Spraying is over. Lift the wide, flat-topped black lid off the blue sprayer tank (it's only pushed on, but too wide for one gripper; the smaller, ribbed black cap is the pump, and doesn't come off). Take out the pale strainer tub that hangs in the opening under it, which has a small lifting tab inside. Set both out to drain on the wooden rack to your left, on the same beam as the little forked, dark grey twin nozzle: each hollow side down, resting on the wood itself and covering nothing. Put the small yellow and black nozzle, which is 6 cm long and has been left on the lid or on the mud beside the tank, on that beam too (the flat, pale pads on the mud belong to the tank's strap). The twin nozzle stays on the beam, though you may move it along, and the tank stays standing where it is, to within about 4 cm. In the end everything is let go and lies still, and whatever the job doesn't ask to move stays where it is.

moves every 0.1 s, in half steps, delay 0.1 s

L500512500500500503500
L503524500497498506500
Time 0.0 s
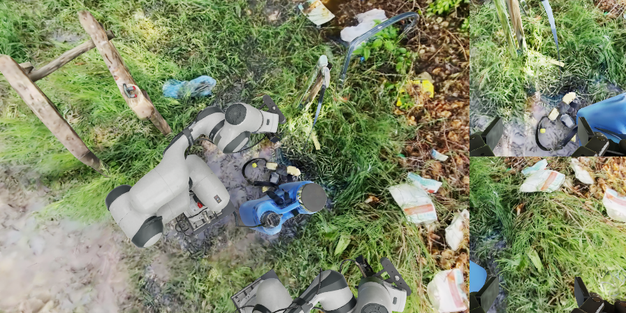C574 R625800229540588526553501415089e492750158 L538799368541588523553497415089e420750273

L504562501493496516490
L509594503491494524490
L513628507490490534482
L517646511487488540489
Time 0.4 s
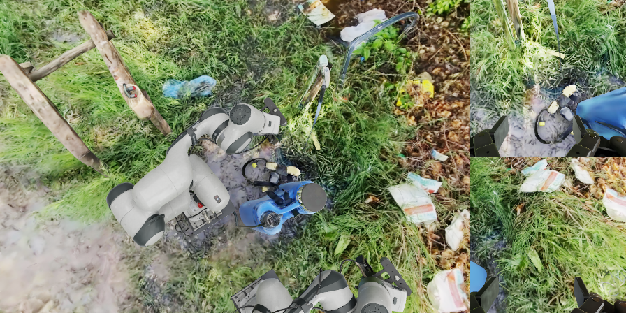C574 R625800229540588526553501415089e492750158 L538808367535592519554497416077e424746275

L517660517487486546482
L519668518486486547490
L520672519486488547481
L522672518486488547489
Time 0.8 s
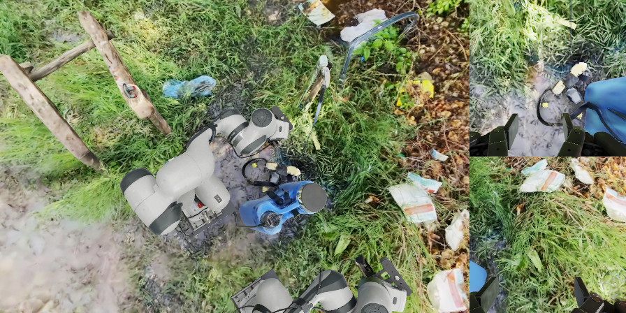C574 R625800229540588526553501415089e492750158 L538831366514598514558503419056e440733285

L523670516488490544482
L524668515488490541491
L521670509492492537493
L517672505494494533500
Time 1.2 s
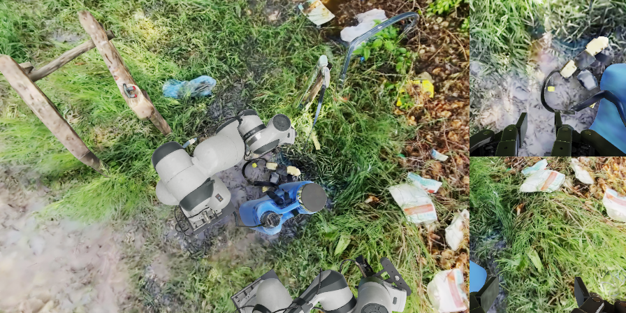C574 R625800229540588526553501415089e492750158 L538856366492599508561511421037e464723302

L511674500498496528500
L506676494501498525500
L504676490502498521500
L502678486503498520500
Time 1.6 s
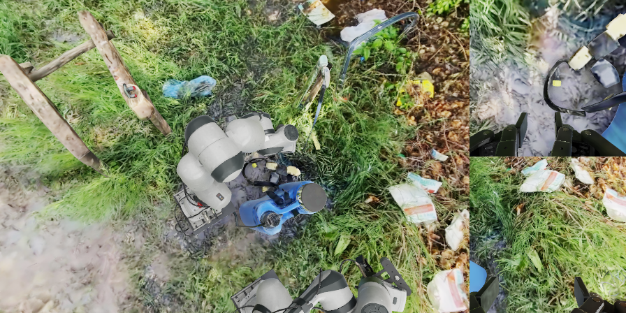C574 R625800229540588526553501415089e492750158 L536880365476597508559521422037e487725323

L503674489505498518500
L501672490505500518500
L503664491506500517500
L503656494506500517500
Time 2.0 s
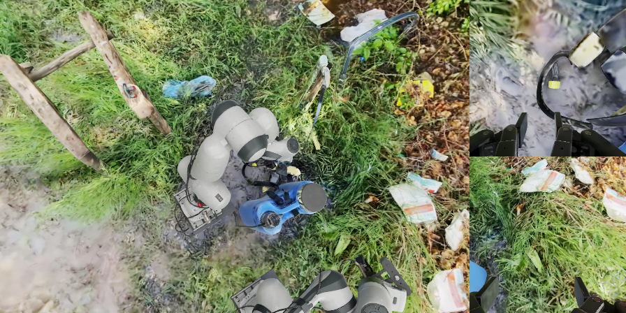C574 R625800229540588526553501415089e492750158 L533904362466594509556528422037e506737340

L507622498506500511500
L510590504506502508500
L514552511
L516524515
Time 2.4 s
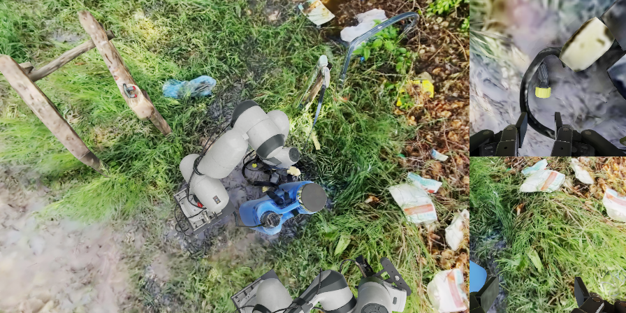C574 R625800229540588526553501415089e492750158 L531922359459591510554533422037e520751347

L517508517
L514500514504500496500
L512498508
L506500503
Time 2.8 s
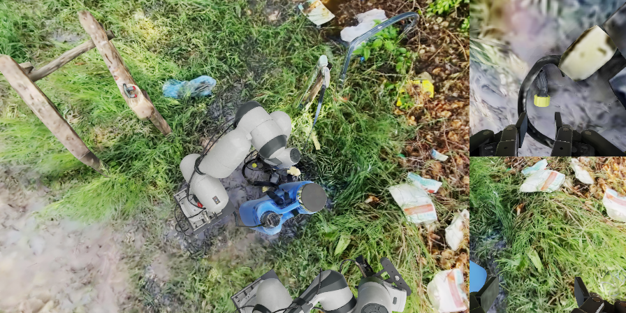C574 R625800229540588526553501415089e492750158 L532924361459590511554534423037e523754347

hold
hold
hold
hold
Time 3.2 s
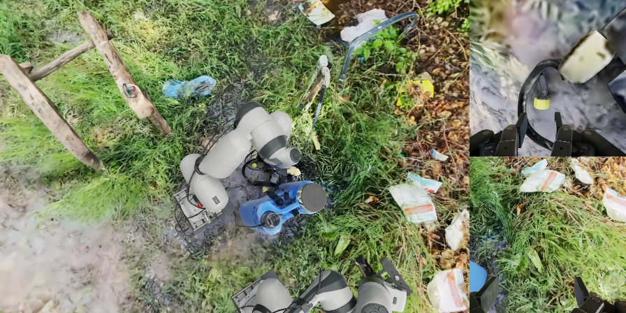C574 R625800229540588526553501415089e492750158 L533924361460591512554534423037e523754347

hold
L496504499
L494510500500502500500
L493522502500504500500
L490532502
L487540502499504501500
L489546503499504501500
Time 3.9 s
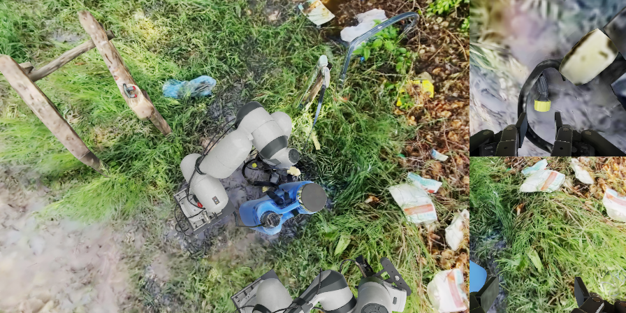C574 R625800229540588526553501415089e492750158 L532926362460591513553534422037e524756348

L492546506
L493544507
L493540507
L493538507
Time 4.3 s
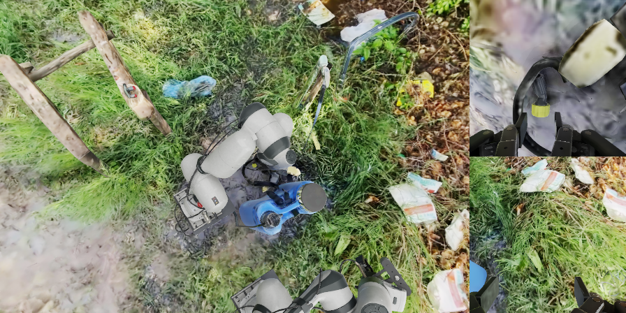C574 R625800229540588526553501415089e492750158 L530931362460591513552534421037e527760348

L494534506
L497530506
L499524504
L502518504
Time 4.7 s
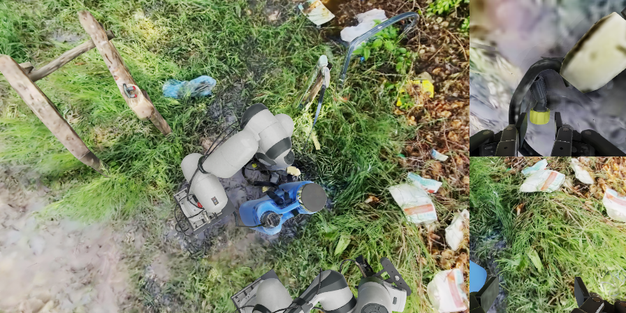C574 R625800229540588526553501415089e492750158 L528935363460591513552534421037e529763349

L503512503
L504508501
L504506501
L504506501
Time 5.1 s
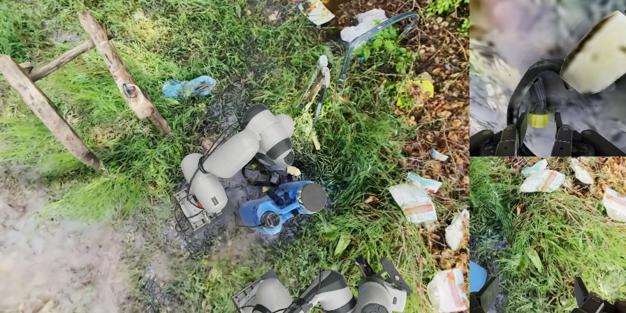C574 R625800229540588526553501415089e492750158 L528936363460591513552534421037e530764349

L503506503500502500463
L501506501500502500463
L500504500500500500467
L500502500500500500476
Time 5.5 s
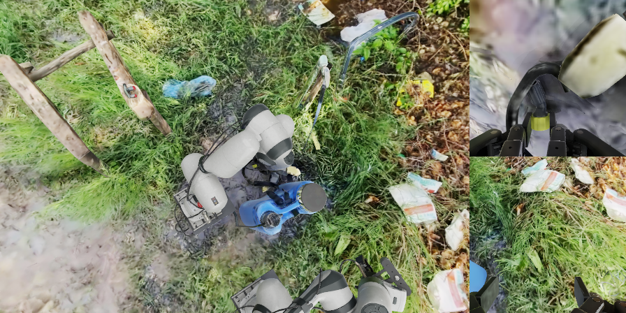C574 R625800229540588526553501415089e492750158 L528936363460591513551534421024e530765349

L500502500500500500476
L500502500500500500476
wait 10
L499500499
L500498497
L496494493
L493490487
L488484480
L485478472
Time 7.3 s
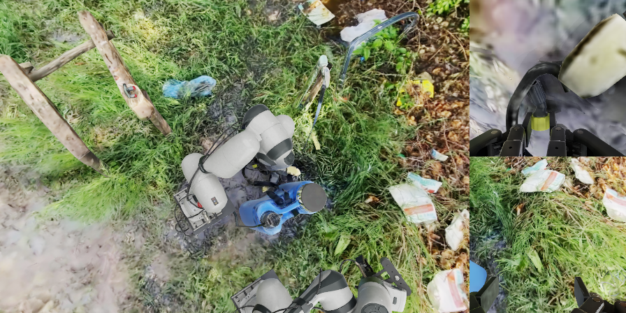C574 R625800229540588526553501415089e492750158 L528936363460591514551534421024e530765349

L484464468
L482450469
L481422474499498499490
L478398479499496499490
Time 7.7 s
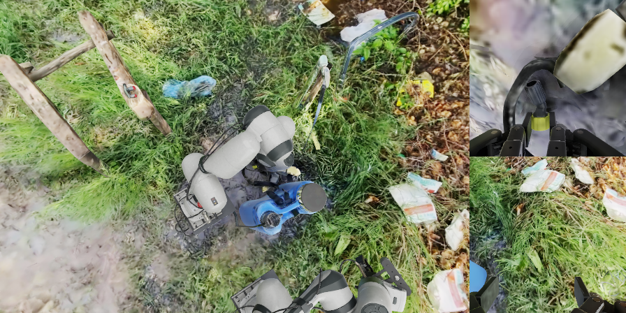C574 R625800229540588526553501415089e492750158 L528936361460591514551534421024e530763348

L484366499498492493490
L488340513497488492490
L480316530495482487490
L470300543495480487490
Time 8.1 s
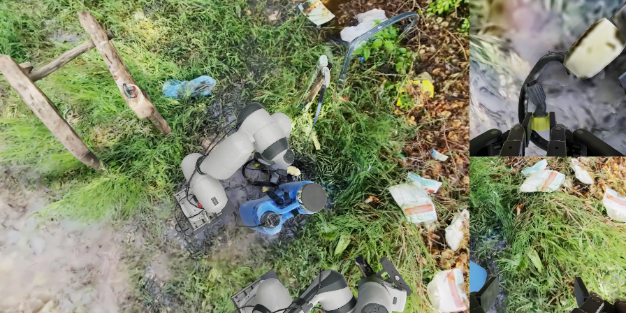C574 R625800229540588526553501415089e492750158 L530924362464593513556532423024e522752345

L460288551494478486490
L455284551494478483490
L452284548494478483490
L449286542494480483490
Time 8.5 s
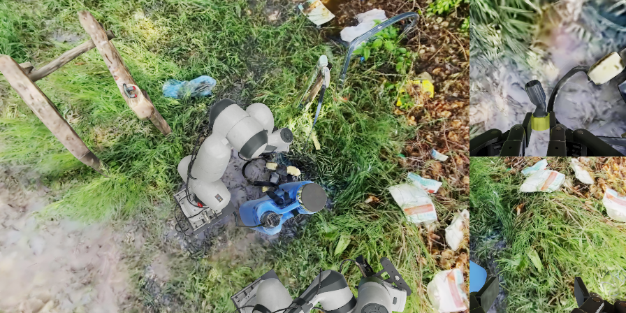C574 R625800229540588526553501415089e492750158 L530899374473596506568524431024e500734339

L443292537495480485490
L440300528495480485490
L430308522494480486490
L421316519493478487490
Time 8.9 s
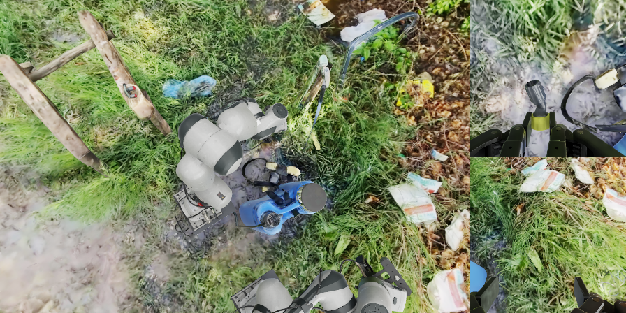C574 R625800229540588526553501415089e492750158 L527871385481598504578517440024e479724322

L411322515493478490490
L407324514493478493490
L404326511493478496490
L404330508493478496490
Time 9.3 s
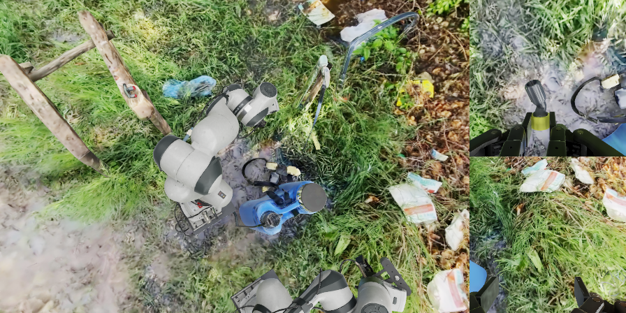C574 R625800229540588526553501415089e492750158 L515846393484599502586515451024e464722306

L403332507491478495490
L404334508491478495490
L404336508490478496490
L405336509491478497490
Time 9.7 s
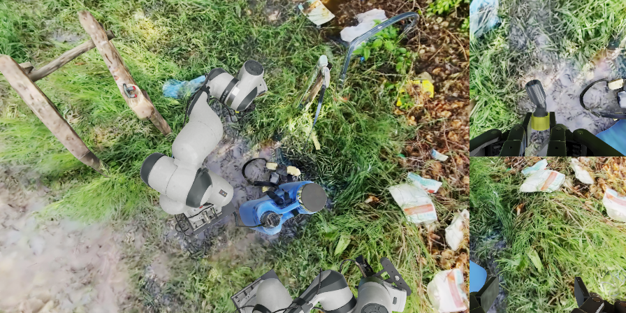C574 R625800229540588526553501415089e492750158 L501821399485599500592514464024e457724296

L402342504490478499490
L400348501489478500490
L388360487487478505490
L378368478485476507490
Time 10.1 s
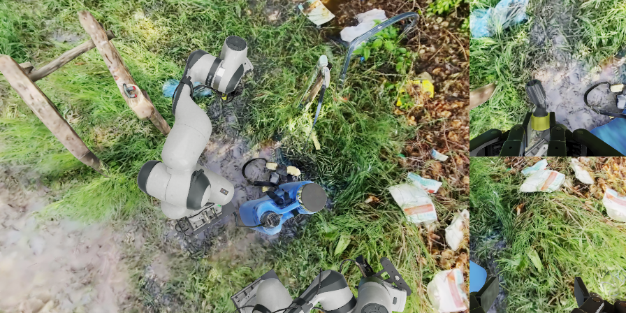C574 R625800229540588526553501415089e492750158 L487799404486599497597513479024e456725293

L367382459482474510490
L360392447480470512490
L354404436478468515490
L350410429476466516490
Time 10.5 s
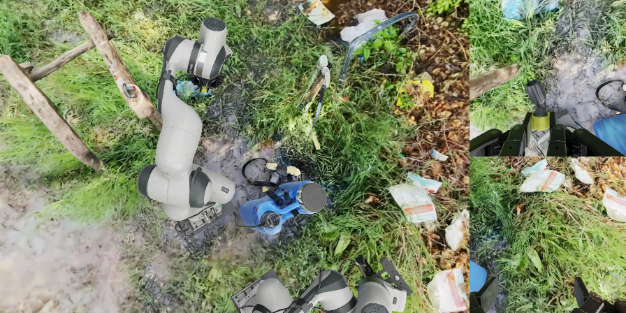C574 R625800229540588526553501415089e492750158 L466782402481598490598518495024e456725292

L351416424476466516490
L354420424476466516490
L360432427478470512490
L365444427479476510490
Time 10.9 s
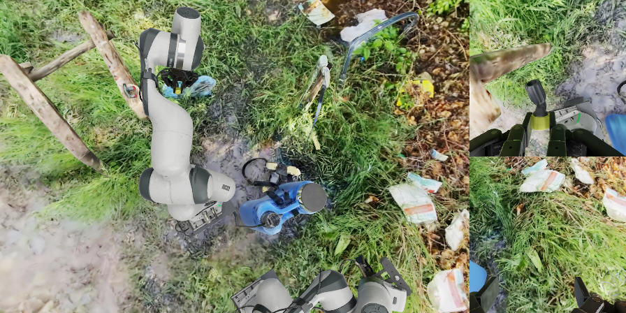C574 R625800229540588526553501415089e492750158 L441770394475595479595528513024e457725293

L374464430480484506490
L382478432483488503490
L398494436486496498490
L409506439487500496490
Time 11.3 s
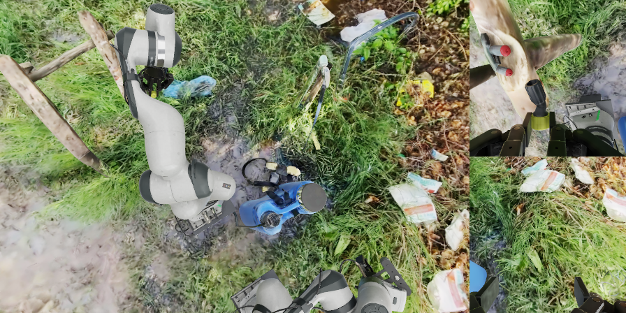C574 R625800229540588526553501415089e492750158 L420766387472592472591535523024e457725294

L435508449490504493490
L457508459493506493490
L481506471494508494490
L495504479496510496490
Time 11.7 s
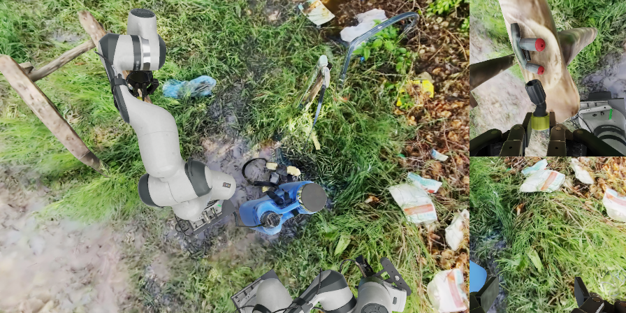C574 R625800229540588526553501415089e492750158 L409767382473591468590536525024e457725294

L504504482497510494490
L507504481497510494490
L507504481497510494490
L507504481497510494490
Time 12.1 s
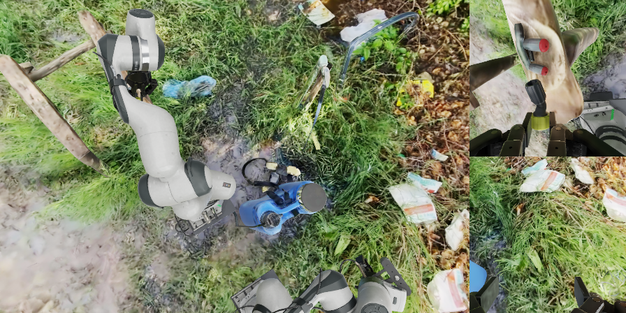C574 R625800229540588526553501415089e492750158 L408767382473591468590536525024e456725293

L507504481497508494490
L507502481498504496490
L508500486
L508498488
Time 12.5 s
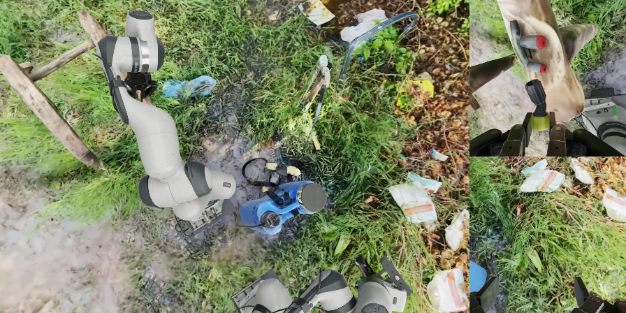C574 R625800229540588526553501415089e492750158 L408768380473591467591535521024e457725293

L508500494
L506500497
L504502498
hold
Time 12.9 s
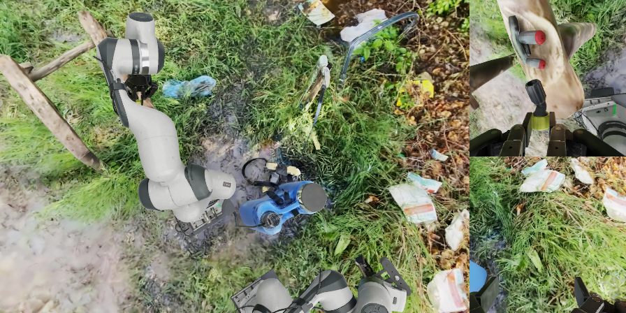C574 R625800229540588526553501415089e492750158 L408768379473591468592534520024e457726291

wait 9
L500498503
L500496503
L500496503
L500496503
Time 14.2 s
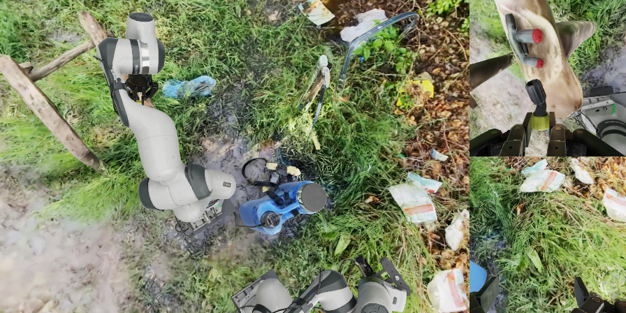C574 R625800229540588526553501415089e492750158 L409768379474591467592534521024e457725291

L499496501
hold
hold
hold
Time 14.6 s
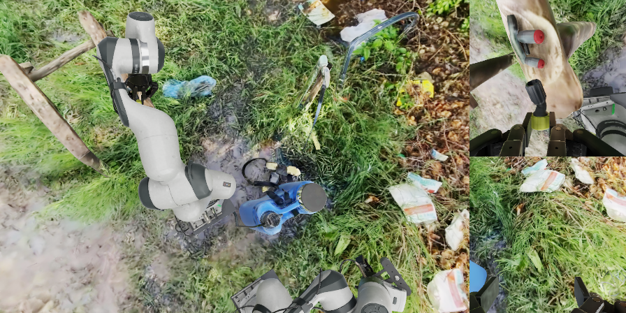C574 R625800229540588526553501415089e492750158 L409768379474591467592534521024e457725291

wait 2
L503506497
L504510493
L507518487
L511526483
L512534478
L514540477
L512540478
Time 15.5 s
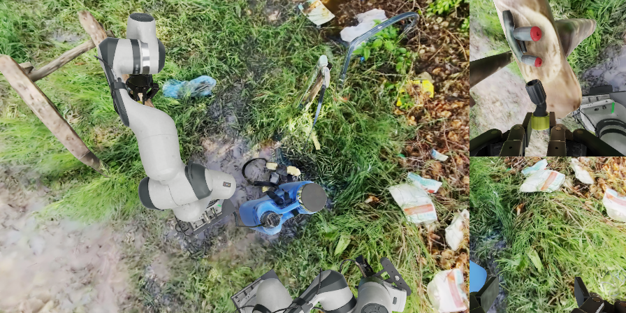C574 R625800229540588526553501415089e492750158 L409769378475590466592534521024e457725291

L509538481
L508534488506504500490
L506532494507504501490
L501530499507504501490
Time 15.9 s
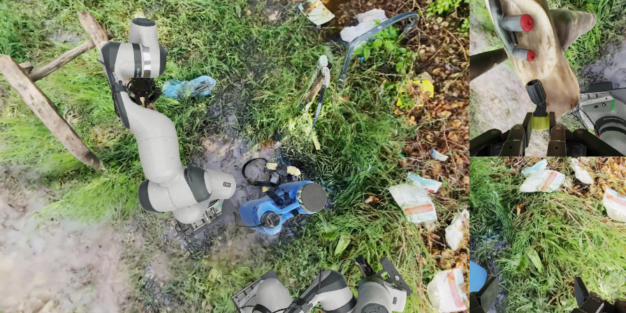C574 R625800229540588526553501415089e492750158 L411773376475590464592534521024e456726289

L501528501509504503490
L500524503509504503490
L500520503509504503490
L500516503509504503490
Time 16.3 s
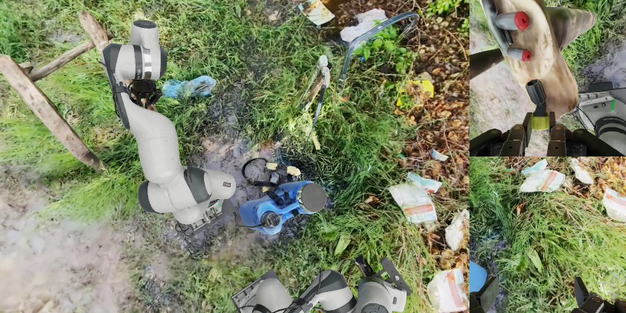C574 R625800229540588526553501415089e492750158 L411775375475590464592534521024e456726289

L500516503509504503490
L499516504509504503490
L500512500507504501490
L499508499
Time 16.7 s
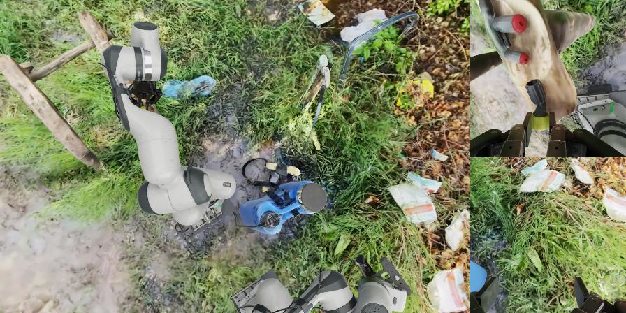C574 R625800229540588526553501415089e492750158 L411776376475591466592533522024e456727287

L499506499
L499506499
L499506499
L499506499
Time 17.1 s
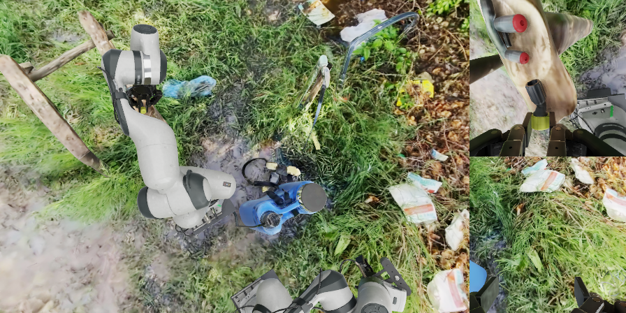C574 R625800229540588526553501415089e492750158 L411776376475592469592533521024e456728285

L499506499
L499504499
L499504499
L499504499
L499504499
L499502499
L499502499497500500522
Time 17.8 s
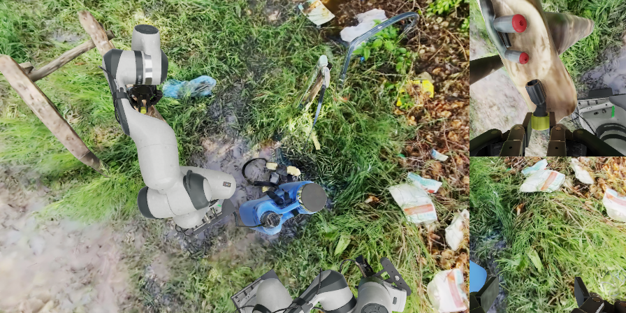C574 R625800229540588526553501415089e492750158 L411776376474591469592533521024e456728285

L499500499497500500522
L499500499497500500522
L497494500497500500514
L497490503
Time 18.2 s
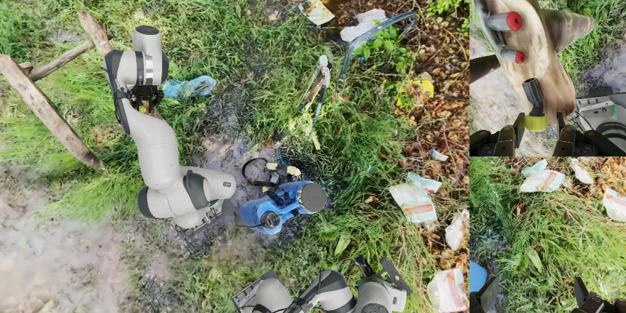C574 R625800229540588526553501415089e492750158 L411777375474591468592534520044e456728285

L496488504
L496484504
L497482506
L499470510
L503460514
L515446519499496501500
L526436525497494500500
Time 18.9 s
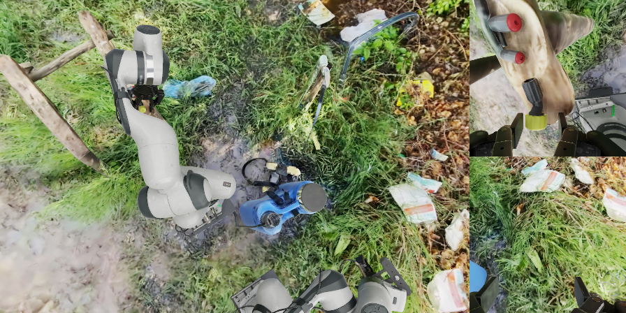C574 R625800229540588526553501415089e492750158 L412776376473591469592534520046e456727285

L553432531492490500500
L576432539489486500500
L604444547483480500500
L624454552480476503500
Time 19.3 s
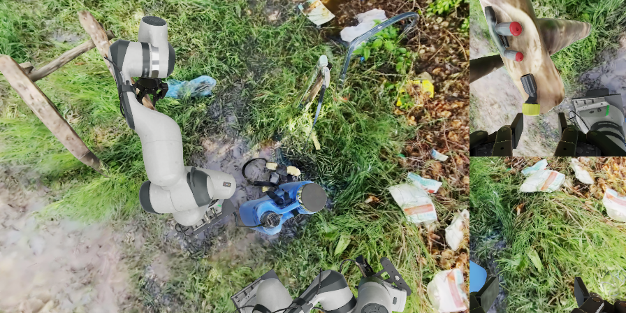C574 R625800229540588526553501415089e492750158 L418769379472591468591536523046e458726289

L644476549476470505500
L657492547473466505500
L662512538472462506505
L664522534470460508505
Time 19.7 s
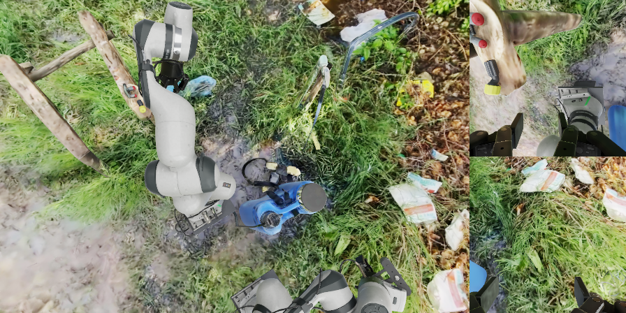C574 R625800229540588526553501415089e492750158 L442769386475586456585542533048e463723303

L662536527469458509507
L662542521469456509500
L662548516471456511505
L662550516471456511500
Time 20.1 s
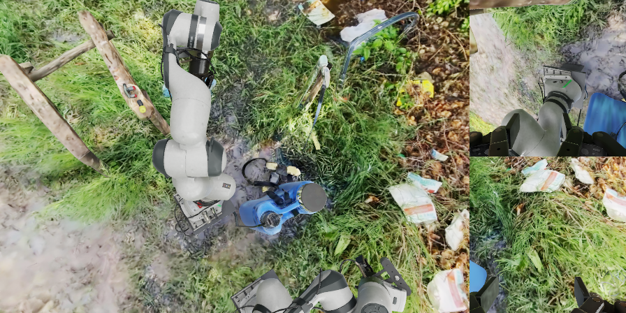C574 R625800229540588526553501415089e492750158 L463777388480580443576549543055e467722314

R496506507500494500500 L662550513469458512506
R492510512499488501500 L662550516469458512500
R484522526497476503491 L660550509469458512506
R475532537499468504491 L659552505469458512500
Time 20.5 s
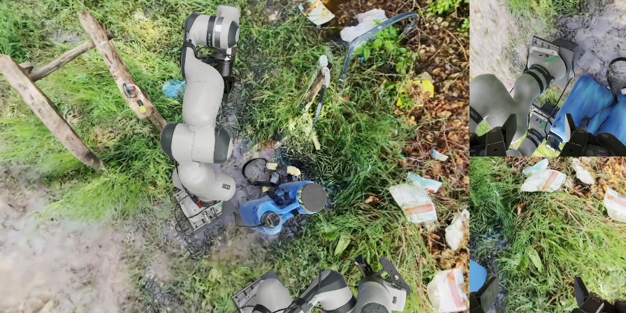C574 R625801230539588526556500417087e493750156 L490790388491570429560560552062e472724327

R466546553499454507482 L654552492469456512500
R459556563499444510488 L654554483469456512500
R454564575497434511479 L649558465471454513500
R451568583497430511488 L644562447471452513500
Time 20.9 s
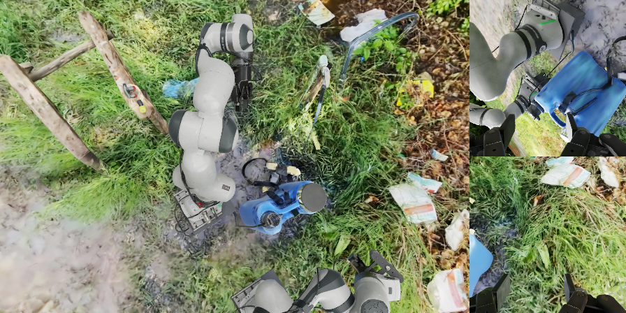C574 R620807236531590531571500430067e498749152 L510798385503559420546571554065e476726336

R451570586497428511477 L641562427471452513500
R453570587497428511487 L638560413471450513500
R454572586497428511476 L636560406471448513500
R455572587497428511486e640438506 L633558400471448513500
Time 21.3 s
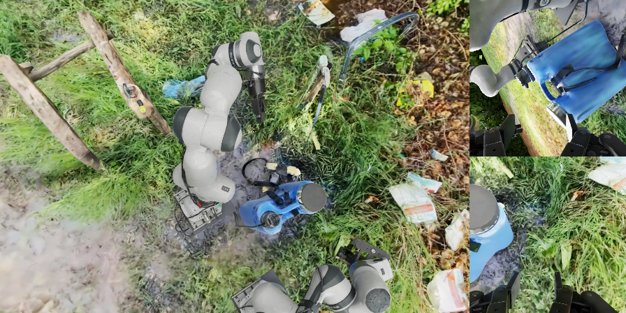C574 R611817247513592537592503460044e512745146 L531809374519547414527582551065e479727337

R457570586497428511475e646436523 L632556399472448515500
R458568587497428511484 L630554398472448515500
R465566586497432511475 L632552399472446515500
R472566584496436510482 L632552399472446515500
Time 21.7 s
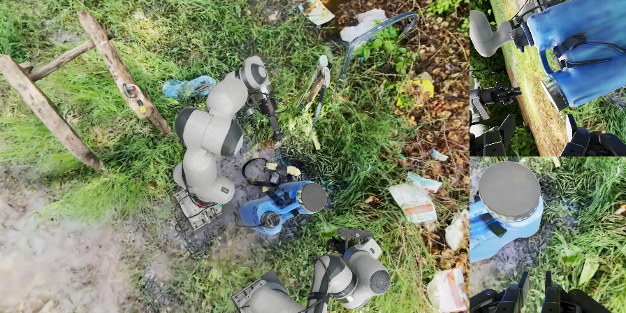C574 R602828259495593537600508495019e530738146 L552820359537536414508591541065e480726334

R479570580496446507486 L626550402475448515500
R485574577494456506495 L621548405476452513500
R492578572497468503500 L607542411480458512500
R496582568497478503500 L595536414483464509500
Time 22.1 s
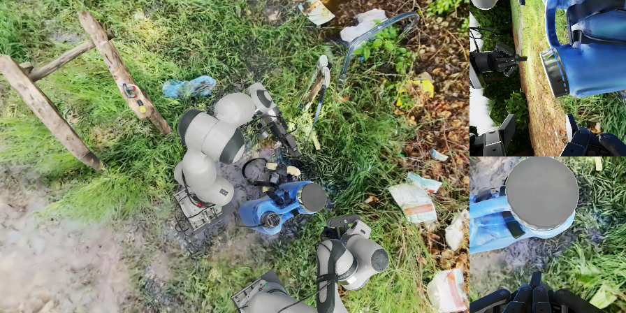C574 R595838269481593532597512522000e546731156 L570830343555528422491596528065e483725331

R500580561497488500500 L579530423489472506500
R506576555499494499500 L565524429492480503500
R508560544 L549516439496486502500
R512544534 L543512447499492499500
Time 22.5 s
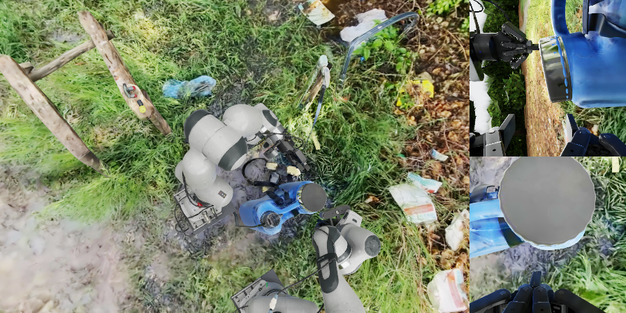C574 R592849277477593529595514529000e555726170 L581838330564526427483597519065e485725328

R515524522 L533504462501494496500
R517510517 L529498475503496494500
R514502514 L525492491504496493500
R513498512 L521488501503498491500
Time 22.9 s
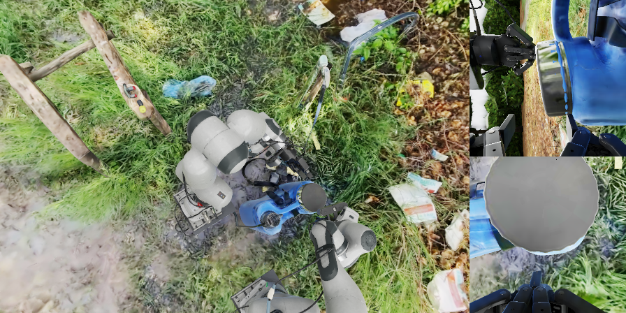C574 R593854279478593528595514529000e557725178 L583841323564526428480596518065e487725326

R510498512 L521486504503498491500
R509498511 L521486507503498491500
R509500508 L521486507503498491500
R506502506 L521486507503498491500
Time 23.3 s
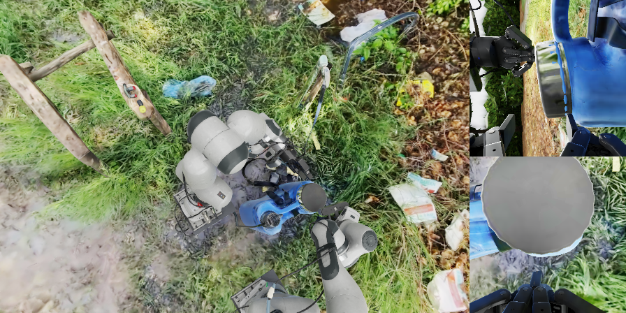C574 R594853280478593529595513529000e557725178 L583841322565526428480596518065e487725326

R503502503 L520486505504498493500
L516488504503500494500
L510490504
L507494504
